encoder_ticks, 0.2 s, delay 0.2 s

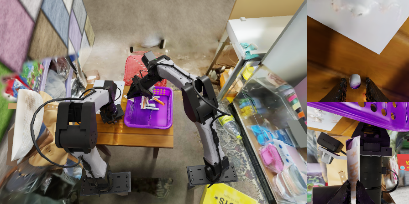R joints 26 128 107 -58 -59 102, 349 109 138, -30 81 -50, -94 -34 1, 8. L joints -6 103 59 -48 1 -27, 288 192 9, -4 -3 -100, 35 -94 1, 23. Camera -105 24 855, 50 -3 -87, -8 -100 -1
2349,3508,3267,1384,1373,3213,8,1976,3224,2724,1504,2064,1736,23

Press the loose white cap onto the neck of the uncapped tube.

2349,3508,3267,1384,1373,3213,2,1975,3220,2726,1516,2048,1736,24
